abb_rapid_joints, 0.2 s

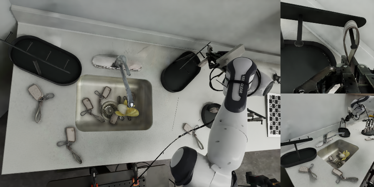R joints -33 68 -11 -41 56 129 74, 779 -482 297, 68 13 -72, 52 -78 35, 9. Camera 441 204 1018, 15 -36 -92, -4 -93 36
MoveAbsJ [-33.5,67.6,-11.2,-41.3,55.6,128.8,74.3], vmax, fine, tool0;
g_MoveTo 9.4;

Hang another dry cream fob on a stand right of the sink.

MoveAbsJ [-33.5,68.6,-11.3,-39.7,55.4,128.6,75.0], vmax, fine, tool0;
g_MoveTo 36.3;
